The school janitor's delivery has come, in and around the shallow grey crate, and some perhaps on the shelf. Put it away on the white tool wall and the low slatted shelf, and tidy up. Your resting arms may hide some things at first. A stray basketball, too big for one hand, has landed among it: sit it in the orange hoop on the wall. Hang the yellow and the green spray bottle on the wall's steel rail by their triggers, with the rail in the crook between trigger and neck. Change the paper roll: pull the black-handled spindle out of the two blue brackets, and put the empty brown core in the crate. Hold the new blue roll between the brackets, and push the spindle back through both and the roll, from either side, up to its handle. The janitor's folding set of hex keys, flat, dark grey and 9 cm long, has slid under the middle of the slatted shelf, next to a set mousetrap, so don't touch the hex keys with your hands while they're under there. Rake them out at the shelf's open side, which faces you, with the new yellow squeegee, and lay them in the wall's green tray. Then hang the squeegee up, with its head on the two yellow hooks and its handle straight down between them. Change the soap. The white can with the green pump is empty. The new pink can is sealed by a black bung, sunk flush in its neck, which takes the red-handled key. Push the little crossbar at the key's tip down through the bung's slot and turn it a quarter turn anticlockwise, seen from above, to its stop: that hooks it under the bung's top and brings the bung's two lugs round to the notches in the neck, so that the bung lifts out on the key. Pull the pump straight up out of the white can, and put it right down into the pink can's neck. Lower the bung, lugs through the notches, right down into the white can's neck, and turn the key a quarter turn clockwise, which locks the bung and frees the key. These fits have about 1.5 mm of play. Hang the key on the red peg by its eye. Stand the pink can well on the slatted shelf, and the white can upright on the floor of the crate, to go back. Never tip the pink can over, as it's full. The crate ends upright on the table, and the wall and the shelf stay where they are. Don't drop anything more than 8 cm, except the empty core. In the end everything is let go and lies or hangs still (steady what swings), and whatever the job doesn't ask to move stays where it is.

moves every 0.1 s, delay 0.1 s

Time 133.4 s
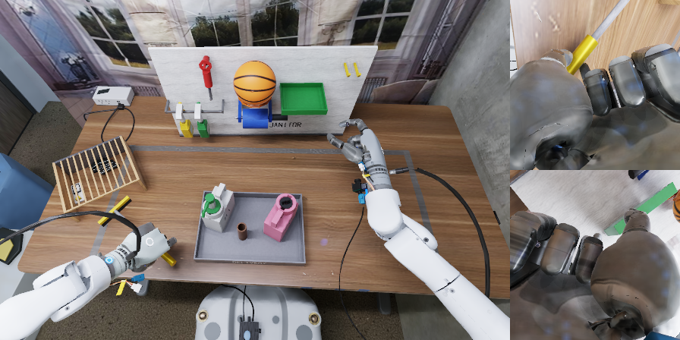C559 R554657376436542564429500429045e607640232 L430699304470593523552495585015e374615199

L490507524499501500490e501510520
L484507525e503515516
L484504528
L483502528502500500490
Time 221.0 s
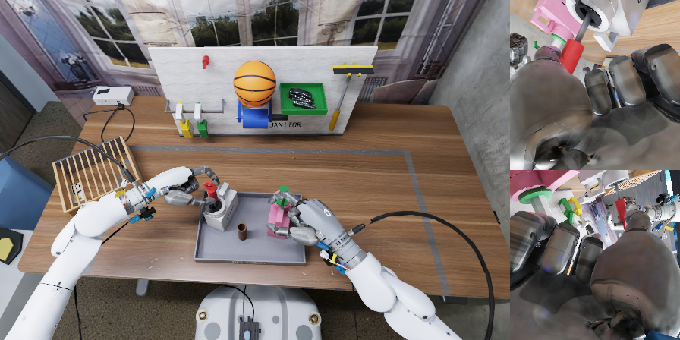C559 R507665317416550522492529405047e609642208 L468670336582558499502499600040e396648220

L503506488500463491500
L503502490501462493500
L504501491501462495500
L506499492500462496500
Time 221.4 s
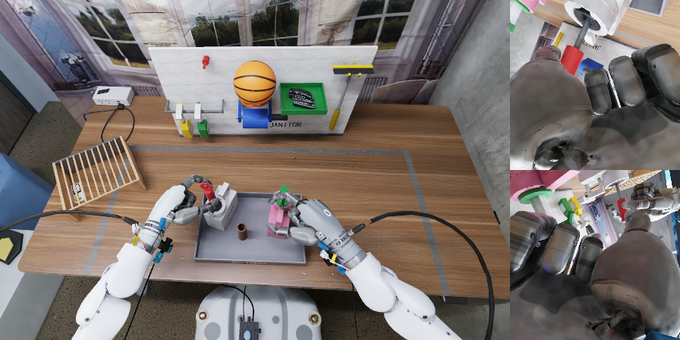C559 R507665317416550522492529405047e609642208 L467672335575552540455498589040e406654195

L508499494499462496500
L511498495499479496500e542511492
L513498496499495496500e512503500
L501497501
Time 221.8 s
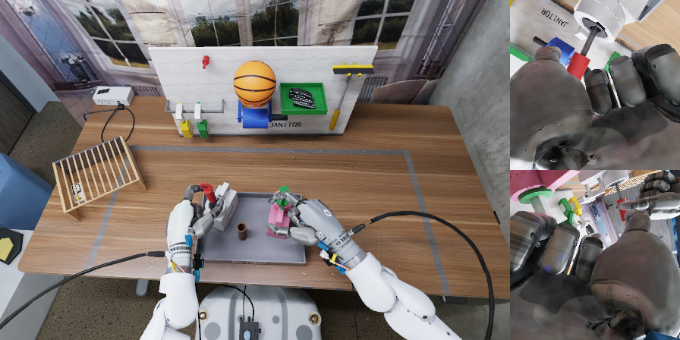C559 R507665317416550522492529405047e609642208 L468672333556550566423500564040e426660185

L500498501
hold
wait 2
L499500498
L499500496
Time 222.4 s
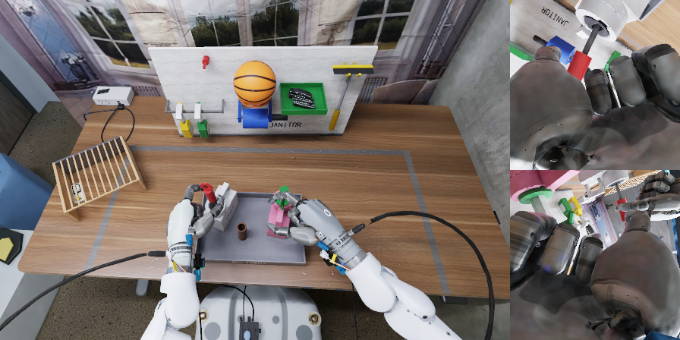C559 R507665317416550522492529405047e609642208 L468671333555550567423500564040e425660186

L499501496
L499501498
L499501499500500500460
L499501500500500500460
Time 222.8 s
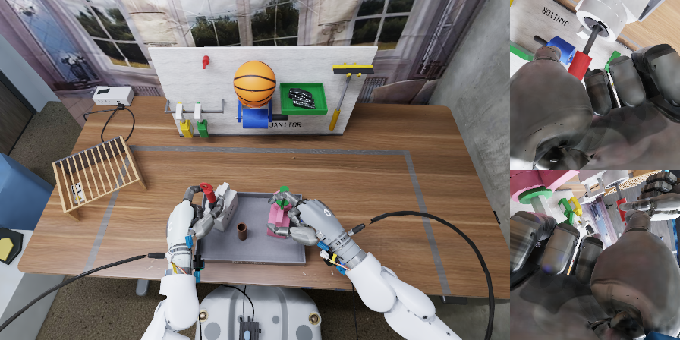C559 R507665317416550522492529405047e609642208 L469671332556550566423500564029e425660185

L499502500500500501484
L499501500500500501485
L499501500500500500485
hold
hold
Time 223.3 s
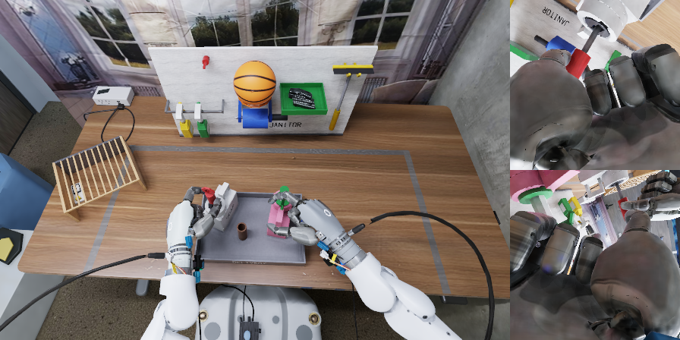C559 R507665317416550522492529405047e609642208 L468671332556550567423500564018e424660185

hold
hold
L500500500499512501490
L501500501497524502490
L496500501497528505490
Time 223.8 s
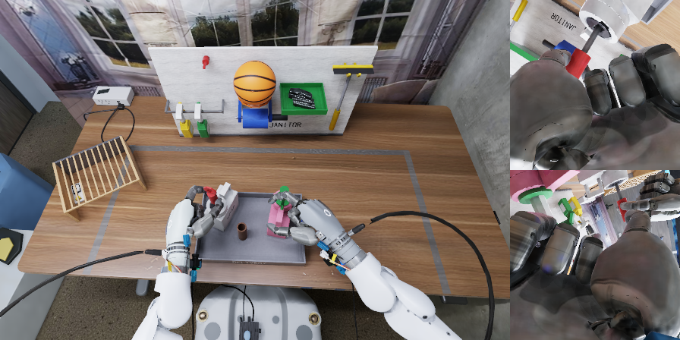C559 R507665317416550522492529405047e609642208 L470671332564550559432502573018e419658187

L495500502498528505490
L495500503499528505490
L494500504500528504490
L493499504500528503490
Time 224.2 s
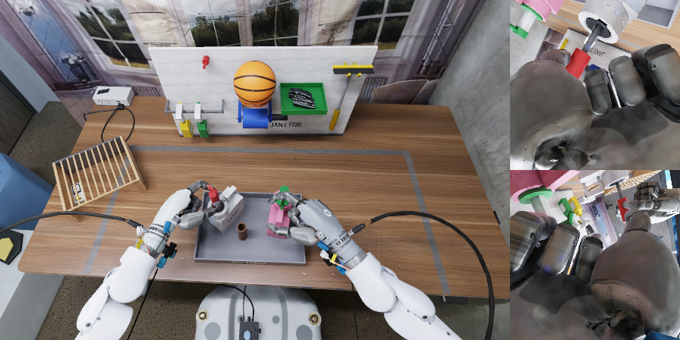C559 R507665317416550522492529405047e609642208 L471671331580554526468502595018e401652197

L493499505501527502490
L494499506501527502490
L496500505501528502490
L496499507501516501490
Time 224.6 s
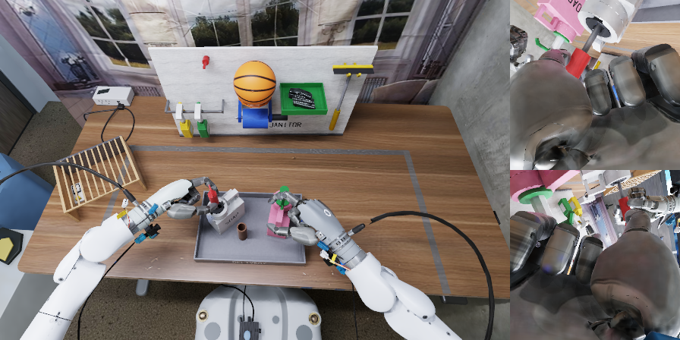C559 R507665317416550522492529405047e609642208 L470671329583555492508502600018e394648216

L498499509501504501490
L502501501
L502501499
L502501499
